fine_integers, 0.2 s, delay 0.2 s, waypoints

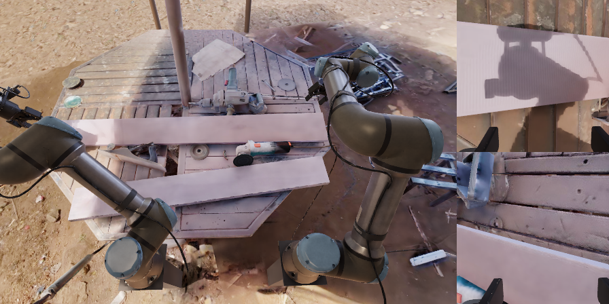R 685 -445 156, -1 47 -88, 14 -87 -47, 87. L 574 805 152, 7 -44 -89, 0 -90 45, 87. Camera -134 -19 1030, 53 -1 -85, -3 -100 0
68452,-44481,15592,-26480,-1844,-270,8716,57426,80493,15243,26786,226,955,8728

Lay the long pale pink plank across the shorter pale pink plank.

65379,-45549,14995,-26492,-1844,-257,8735,58374,81664,13943,26773,218,1039,8742
